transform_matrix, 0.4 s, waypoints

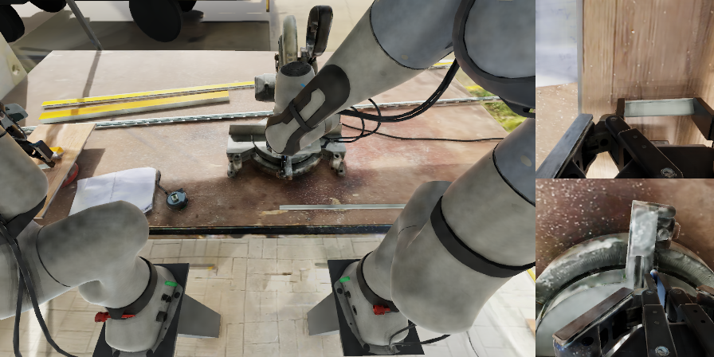R 407 -92 103, 12 1 -99, -10 100 0, 8. L 388 747 103, 0 -1 -100, -12 99 -1, 66. Camera -124 -26 705, 59 -1 -81, -2 -100 -1
right matrix: -0.988 -0.099 0.117 0.407 -0.099 0.995 0.014 -0.092 -0.118 0.002 -0.993 0.103; gripper: 0.008
left matrix: -0.992 -0.122 -0.004 0.388 -0.122 0.992 -0.007 0.747 0.005 -0.006 -1.000 0.103; gripper: 0.066

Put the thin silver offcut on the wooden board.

right gripper: 0.000
left matrix: -0.994 -0.113 -0.001 0.394 -0.113 0.994 0.002 0.757 0.000 0.003 -1.000 0.096; gripper: 0.082
